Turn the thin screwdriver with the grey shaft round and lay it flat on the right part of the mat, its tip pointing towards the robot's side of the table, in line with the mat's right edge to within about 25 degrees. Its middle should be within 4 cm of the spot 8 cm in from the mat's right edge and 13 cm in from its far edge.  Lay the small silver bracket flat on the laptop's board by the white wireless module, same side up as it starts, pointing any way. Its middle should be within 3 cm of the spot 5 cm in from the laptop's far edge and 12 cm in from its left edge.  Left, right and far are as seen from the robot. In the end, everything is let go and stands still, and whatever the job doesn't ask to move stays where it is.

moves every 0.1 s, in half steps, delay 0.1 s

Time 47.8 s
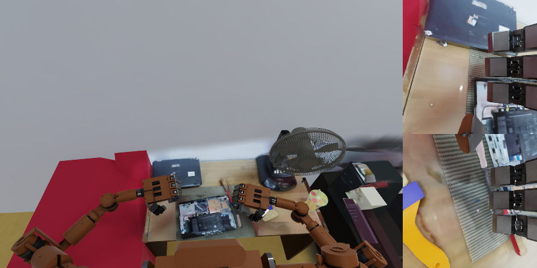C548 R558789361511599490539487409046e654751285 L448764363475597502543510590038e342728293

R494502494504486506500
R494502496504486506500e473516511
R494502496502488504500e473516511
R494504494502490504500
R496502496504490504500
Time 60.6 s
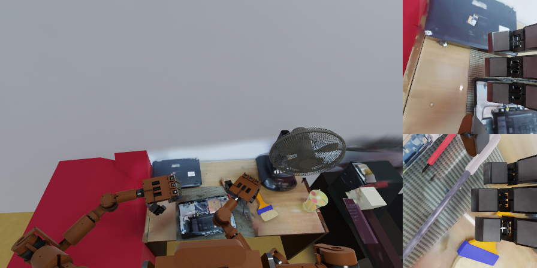C548 R553792392485599492401486508013e563759280 L448764363475597502543510590038e342728293

R500504504502506500500
R498512500
R498516500e525508527
R498514500e530510532
R500514500
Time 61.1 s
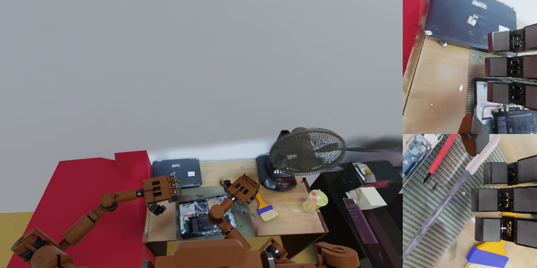C548 R552795392484599494402485513013e563758289 L448764363475597502543510590038e342728293

R500512500
R498510500
R500508500e517502521
R500508500e521502525
R500510500
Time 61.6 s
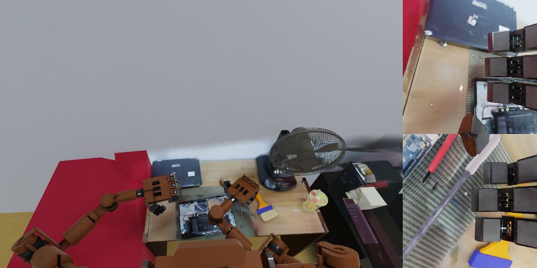C548 R552797392485599494402486514013e566758292 L448764363475597502543510590038e342728293

R498506500
R500506500
R500506500e513500519
R498506500e515500523
R500504502
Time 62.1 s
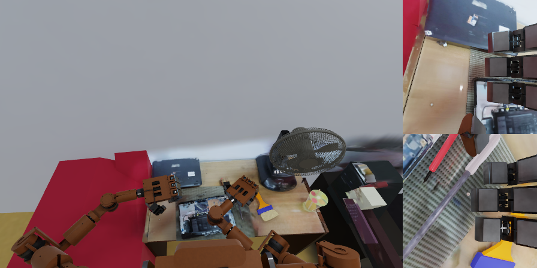C548 R552799392485599494402486514013e568759294 L448764363475597502543510590038e342728293

R500504502
hold
R500504500
R500504500e511498519
R500506500e513498523
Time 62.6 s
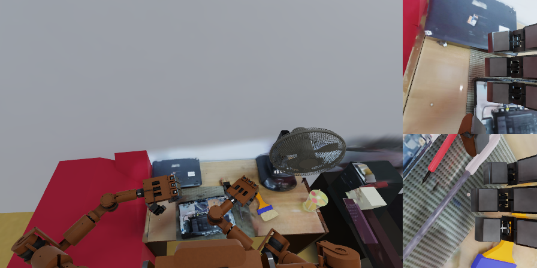C548 R552800392485599494402486514013e569759296 L448764363475597502543510590038e342728293

R502506500
R500504500
R500504500
R500506500
Re505498514
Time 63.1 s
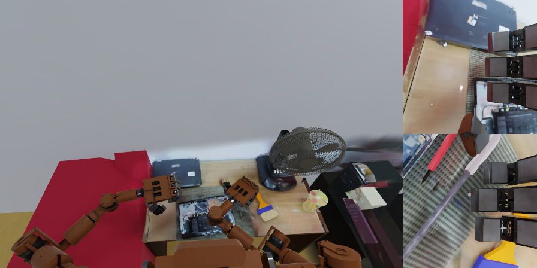C548 R552801392485599494402486514013e571759298 L448764363475597502543510590038e342728293

Re507498514
hold
hold
hold
R500500500500500500517
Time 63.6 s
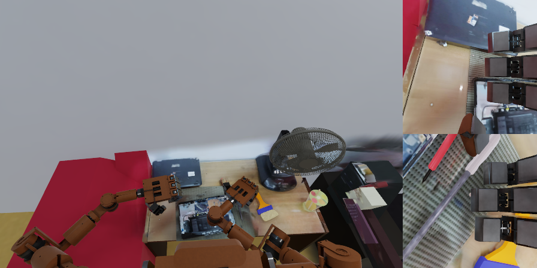C548 R552802392485599494402486514013e572758300 L448764363475597502543510590038e342728293

R500500500500500500517
R500500500500500500505
hold
hold
hold
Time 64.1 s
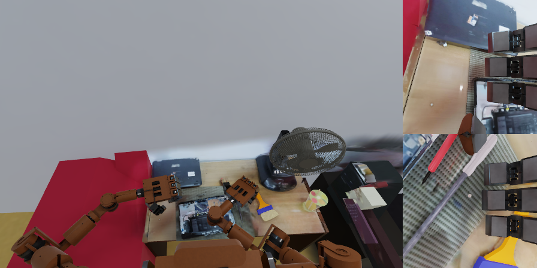C548 R552801393485599495402486514030e572758300 L448764363475597502543510590038e342728293

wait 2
R500496500500500500507
R500494500500500500507
R500484500
R500474500
R500472500e511496519
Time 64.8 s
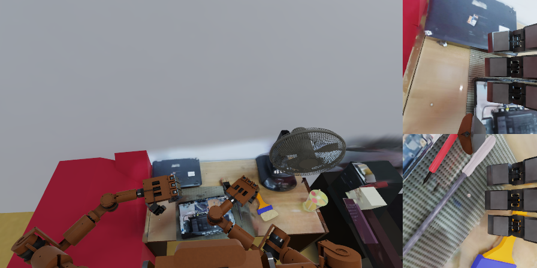C548 R551799392485599494402486513036e572758300 L448764363475597502543510590038e342728293

R500472502e513496523
R500472502
R500472500
R500470500
R500470502
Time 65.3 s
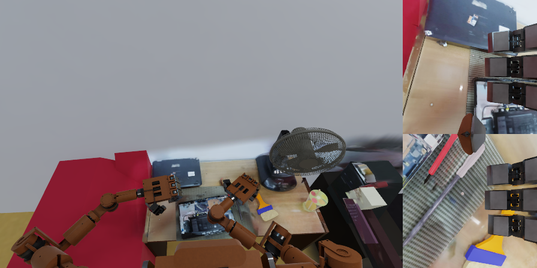C548 R551792392485599494402486513036e575758304 L448764363475597502543510590038e342728293

R500472502
R500482500e509494521
R500480498e511492523
R500474496
R500472496
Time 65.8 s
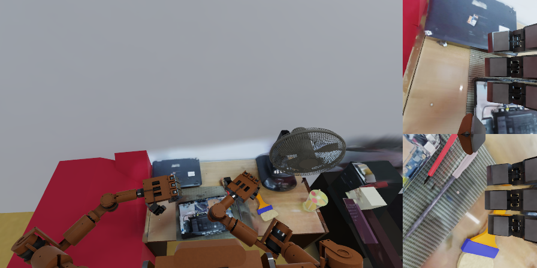C548 R552786392485599494402485514036e576757307 L448764363475597502543510590038e342728293

R500472494
R500472494
R500472496e507492518
R500472496e507490520
R500472494
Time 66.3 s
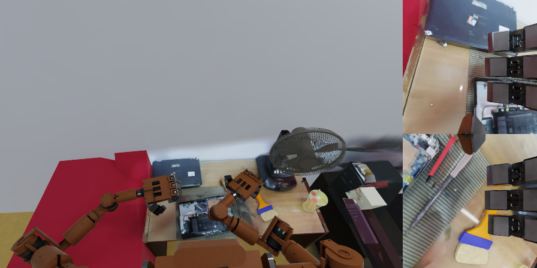C548 R552778391485599494402486514036e577756309 L448764363475597502543510590038e342728293

R500484496
R500494500
hold
hold
hold
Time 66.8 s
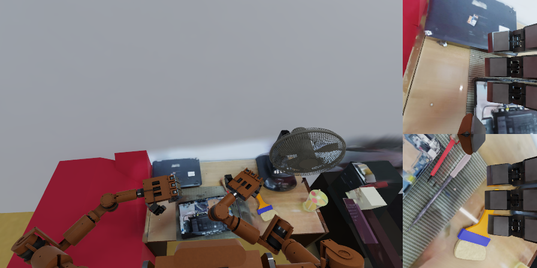C548 R552775390484599494402485513036e578755310 L448764363475597502543510590038e342728293

hold
hold
hold
hold
hold
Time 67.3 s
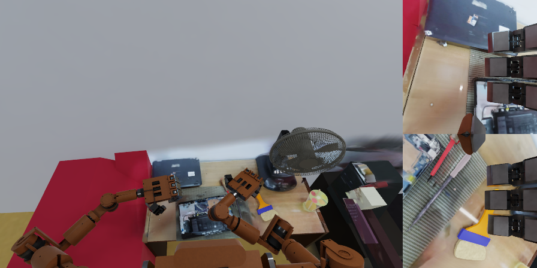C548 R552775390485599494402485513036e578755310 L448764363475597502543510590038e342728293

hold
hold
hold
hold
hold
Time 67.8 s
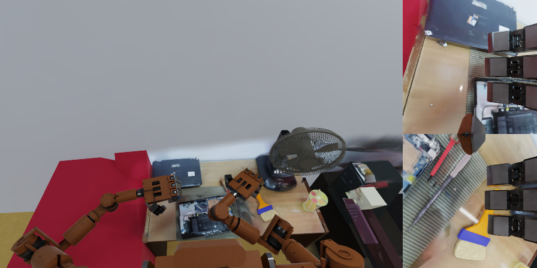C548 R552775390485599494402485513036e578755310 L448764363475597502543510590038e342728293

done
